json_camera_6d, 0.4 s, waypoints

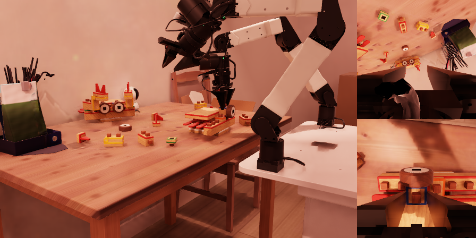R 179 -51 1342, 8 98 17, -51 18 -84, 31. L -23 -154 1009, -55 52 65, -82 -18 -55, 40. Camera 334, 0 -98 -21
{"right": {"position": [0.179, -0.051, 1.342], "rotation": [0.855, 0.020, -0.519, -0.513, 0.182, -0.839], "gripper": 0.031}, "left": {"position": [-0.023, -0.154, 1.009], "rotation": [0.165, 0.838, -0.520, -0.817, -0.180, -0.548], "gripper": 0.040}}

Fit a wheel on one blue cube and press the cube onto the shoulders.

{"right": {"position": [0.177, -0.047, 1.340], "rotation": [0.856, 0.014, -0.517, -0.511, 0.177, -0.841], "gripper": 0.018}, "left": {"position": [-0.023, -0.153, 1.009], "rotation": [0.166, 0.838, -0.520, -0.817, -0.179, -0.549], "gripper": 0.040}}
